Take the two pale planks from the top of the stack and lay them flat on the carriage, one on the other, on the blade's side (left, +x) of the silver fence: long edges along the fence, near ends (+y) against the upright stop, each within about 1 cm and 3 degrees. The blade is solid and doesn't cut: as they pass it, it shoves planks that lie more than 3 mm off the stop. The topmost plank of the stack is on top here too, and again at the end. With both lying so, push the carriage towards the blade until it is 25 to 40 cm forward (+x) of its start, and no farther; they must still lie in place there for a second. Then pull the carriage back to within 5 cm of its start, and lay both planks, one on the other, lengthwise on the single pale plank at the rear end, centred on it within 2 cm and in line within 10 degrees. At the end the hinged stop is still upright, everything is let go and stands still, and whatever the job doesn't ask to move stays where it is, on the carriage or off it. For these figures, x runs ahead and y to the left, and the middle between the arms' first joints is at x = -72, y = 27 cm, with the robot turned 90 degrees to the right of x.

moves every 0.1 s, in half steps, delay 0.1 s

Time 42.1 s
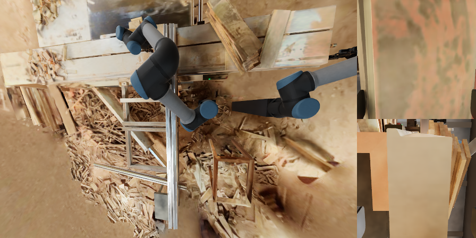C602 R727745336400500499500400500085 L418730362550587501587450501085

L508502498
L506502499
L504502499
hold
hold
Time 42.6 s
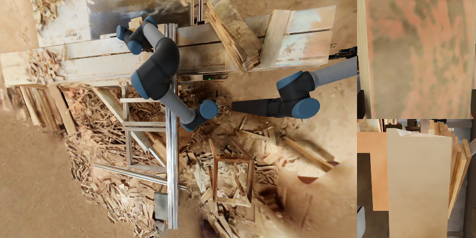C602 R727745336400500499500400500085 L419730362550587501587450501085

hold
R483500498 L491490504499500506494
R469500499 L482480510499500513494
R450500497500500500494 L479450542499500539470
R436500499500500500494 L478422573499500564470
R430498500500500500491 L485426629500500570460
R430498500 L494436674502498567460
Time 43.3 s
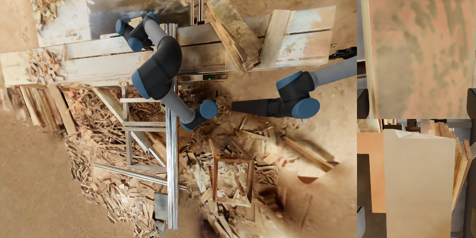C602 R723745336400500499500400500085 L418727365542591500591458501079

R447498500500500500494 L503456711501498555460
R465500500500500500495 L508472734503498547464
R480500501500500500495 L512490744501498539460
R490500500 L515504745502500534464
R496500501500500500494 L512544697500500527472
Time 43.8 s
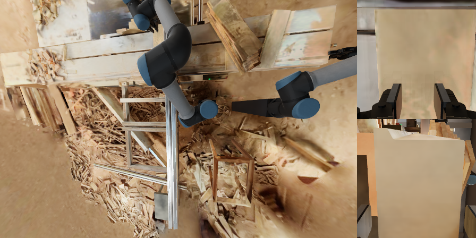C602 R714745335400500498500400500075 L418719393512599500599488501028

R498500500500500500495 L510578648500500518480
R500500500500500500494 L506596585500500510494
R500500500500500500494 L502604536
R500500500500500500493 L499582496
R500500500500500500494 L499558469
